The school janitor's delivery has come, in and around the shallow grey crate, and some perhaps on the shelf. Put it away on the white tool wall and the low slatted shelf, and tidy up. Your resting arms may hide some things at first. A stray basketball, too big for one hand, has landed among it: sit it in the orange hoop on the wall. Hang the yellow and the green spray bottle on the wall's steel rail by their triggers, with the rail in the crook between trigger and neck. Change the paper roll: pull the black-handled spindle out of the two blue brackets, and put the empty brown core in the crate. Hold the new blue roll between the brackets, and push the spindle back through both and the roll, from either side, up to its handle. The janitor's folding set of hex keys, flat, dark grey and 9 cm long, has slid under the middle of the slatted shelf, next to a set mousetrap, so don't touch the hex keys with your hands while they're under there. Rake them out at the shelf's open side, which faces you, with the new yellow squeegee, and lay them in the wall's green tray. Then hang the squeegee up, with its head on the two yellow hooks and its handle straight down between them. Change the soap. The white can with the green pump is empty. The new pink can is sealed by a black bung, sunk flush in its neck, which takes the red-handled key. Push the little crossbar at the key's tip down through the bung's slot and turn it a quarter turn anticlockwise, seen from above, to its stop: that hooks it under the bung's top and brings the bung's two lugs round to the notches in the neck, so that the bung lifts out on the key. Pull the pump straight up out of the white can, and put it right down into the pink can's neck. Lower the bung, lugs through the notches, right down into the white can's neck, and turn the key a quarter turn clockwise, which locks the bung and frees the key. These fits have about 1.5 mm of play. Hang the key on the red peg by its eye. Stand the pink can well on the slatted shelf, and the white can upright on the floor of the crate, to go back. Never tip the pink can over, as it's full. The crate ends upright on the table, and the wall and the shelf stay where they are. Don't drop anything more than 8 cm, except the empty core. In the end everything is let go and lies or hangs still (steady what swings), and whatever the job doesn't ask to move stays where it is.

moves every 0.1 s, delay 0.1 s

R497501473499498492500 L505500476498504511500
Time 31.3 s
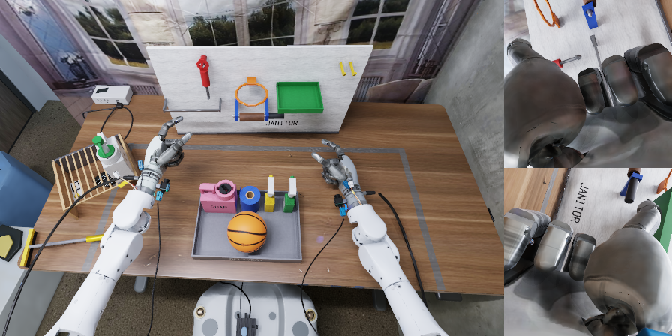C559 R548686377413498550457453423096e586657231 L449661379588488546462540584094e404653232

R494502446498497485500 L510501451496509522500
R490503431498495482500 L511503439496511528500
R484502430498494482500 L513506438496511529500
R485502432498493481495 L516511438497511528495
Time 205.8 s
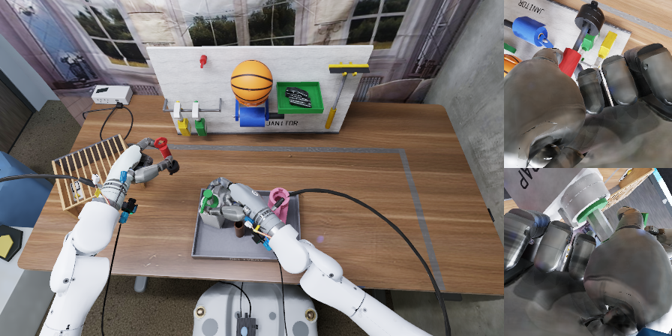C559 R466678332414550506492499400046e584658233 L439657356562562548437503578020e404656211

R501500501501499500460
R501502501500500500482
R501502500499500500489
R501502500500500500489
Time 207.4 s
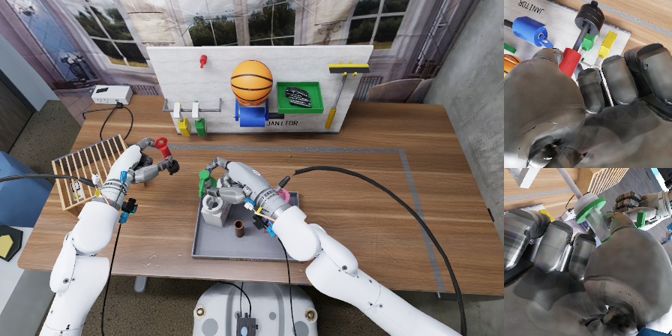C559 R468649332415552506492498400014e587654238 L439657356562562548437503578020e404656211

R497484499
R498495498
R498496498
R498495498
R498496498
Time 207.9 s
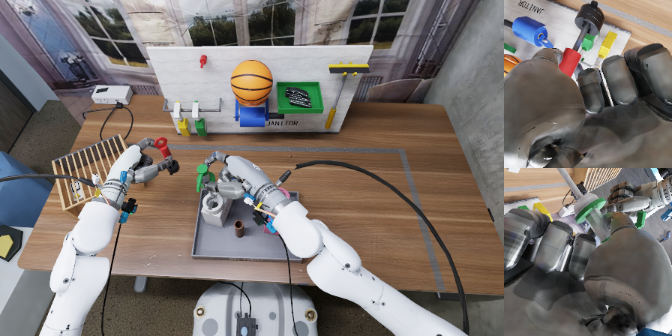C559 R467646332414551506492499400014e587654240 L439657356562562548437503578020e404656211

R499497499
hold
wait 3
R525494500
R551488501499500501490
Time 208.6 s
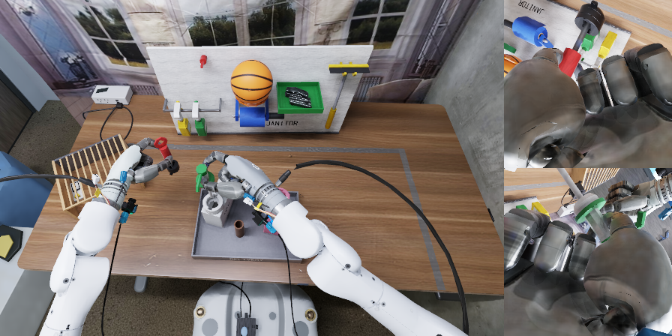C559 R469644331413550504494499400014e590652238 L439657356562562548437503578020e404656211

R567491508499502500490
R567496510
R567503512499501499490
R568508515
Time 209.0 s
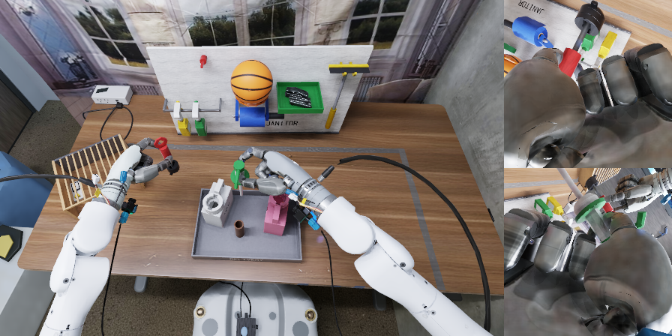C559 R495642333413549504494497400014e604645229 L439657356562562548437503578020e404656211

R558508514
R547508511498502499490
R529506505
R519505503
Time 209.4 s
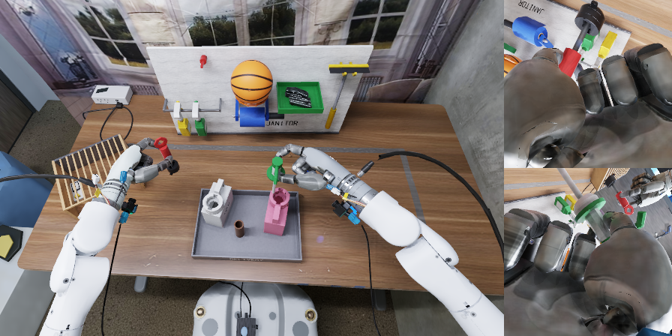C559 R513644336414550504493496400014e610639222 L439657356562562548437503578020e404656211

R508512500
R505521500
R502530500
R501535500
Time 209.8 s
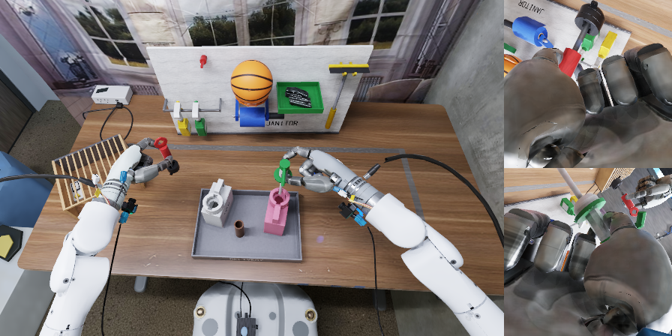C559 R515650336414550504493497400014e610640220 L439657356562562548437503578020e404656211

R501541500
R501544500
R501546500
R501545500
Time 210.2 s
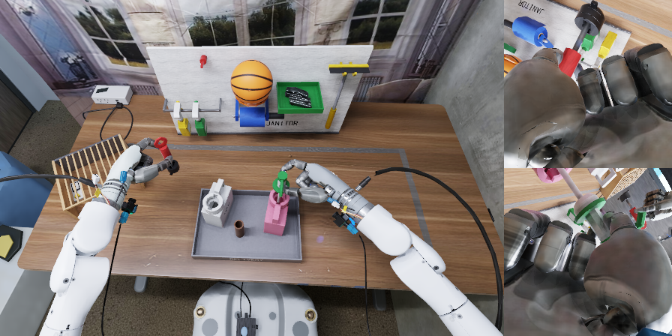C559 R515665336414550504493497400014e607643220 L439657356562562548437503578020e404656211

R502527500
R502511501
R501501501
R501502501
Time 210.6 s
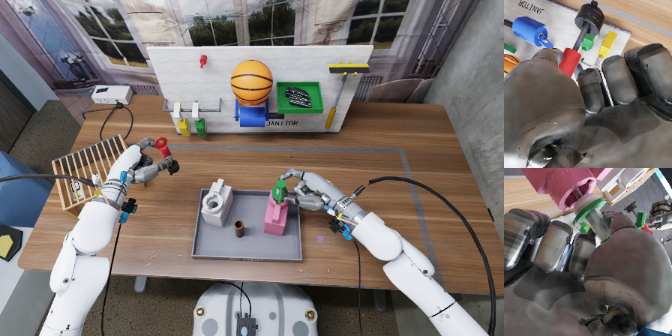C559 R515672336414550504493496400014e605646220 L439657356562562548437503578020e404656211

R501502500
R501502500
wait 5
R500503500
R500506500
R499507500499501500490
R499506501
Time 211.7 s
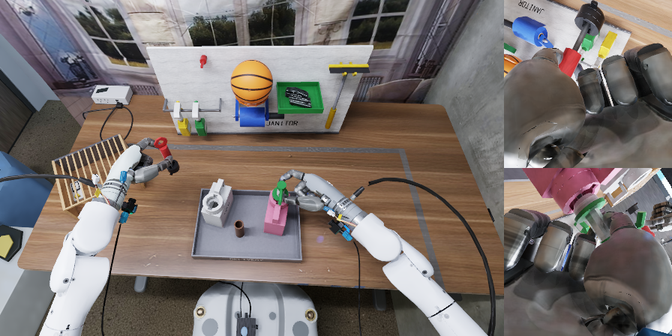C559 R516674336414551504492495400014e605646220 L439657356562562548437503578020e404656211

R499506500
R499506500
R500505501
R500506501
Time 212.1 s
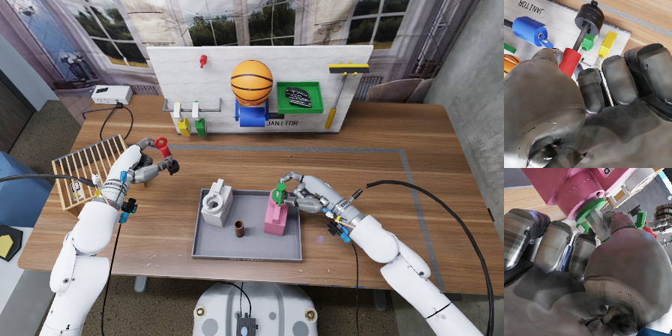C559 R515676336414551504492495400014e604647219 L439657356562562548437503578020e404656211

R500505501
R499502500
hold
hold
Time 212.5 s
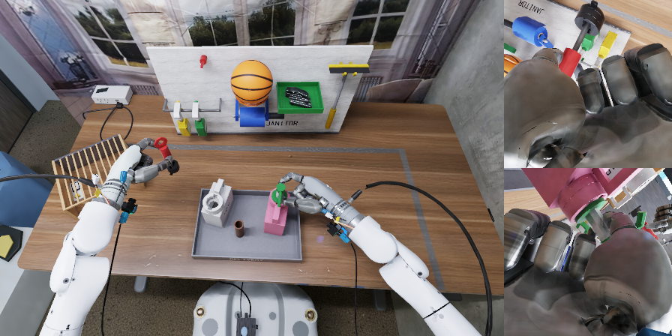C559 R515677336414550505492495400014e604647220 L439657356562562548437503578020e404656210

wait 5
R500501500500500500534 L521499485500503500490
R500501500500500500534 L542499469500505501490
R512494499500500500522 L555500460500507500490
R525484500 L556501459499507500490
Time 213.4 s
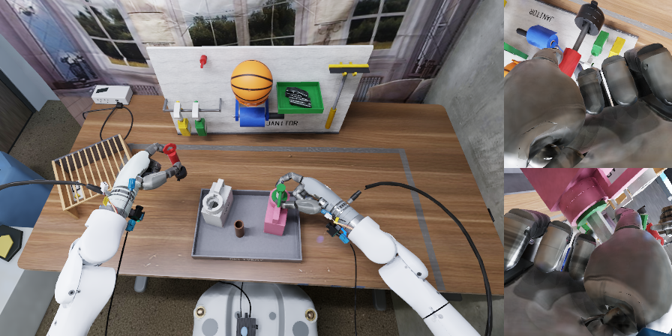C559 R516678336414551504492494400041e604647219 L448657348563563545441502581020e405656206

R526478500502502500500 L546501465499506500490
R519477497502503500500 L540500470500505500490
R508474491503505500500 L527503480
R503469489504507500500 L520505486499502499490
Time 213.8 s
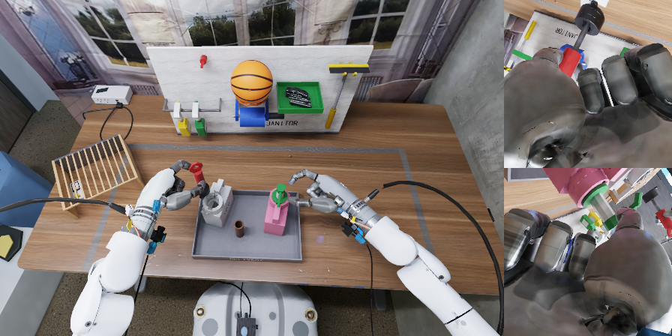C559 R525670335415551509487496401043e610641214 L466657335566563541447501585020e407656198

R497463483505508500500 L510512493e498497494
R496461481506509499500 L504519497e498497493
R492468482507507498500 L501516498
R491477485507505498500 L501508498
